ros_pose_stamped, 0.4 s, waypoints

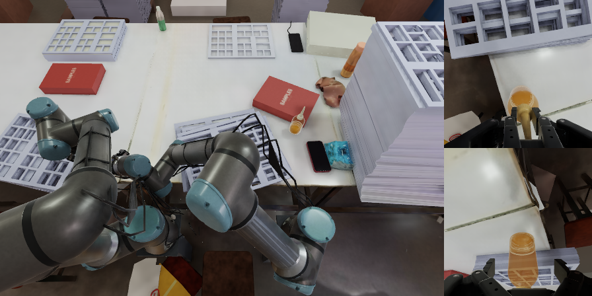R 257 512 103, 31 70 -65, -91 41 1, 87. L 281 569 142, 0 0 -100, 94 -34 0, 26. Camera -171 19 984, 51 1 -86, 1 -100 -1
right_pose: {position: {x: 0.2567, y: 0.5123, z: 0.1026}, orientation: {x: -0.492, y: 0.762, z: 0.232, w: 0.352}}
right_gripper: {position: 0.0872}
left_pose: {position: {x: 0.2814, y: 0.5692, z: 0.1423}, orientation: {x: 0.820, y: 0.572, z: 0.002, w: 0.001}}
left_gripper: {position: 0.0262}

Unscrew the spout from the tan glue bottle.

right_pose: {position: {x: 0.2655, y: 0.5317, z: 0.0851}, orientation: {x: -0.493, y: 0.761, z: 0.230, w: 0.352}}
left_pose: {position: {x: 0.2815, y: 0.5693, z: 0.1279}, orientation: {x: 0.820, y: 0.572, z: 0.002, w: 0.001}}
left_gripper: {position: 0.0002}
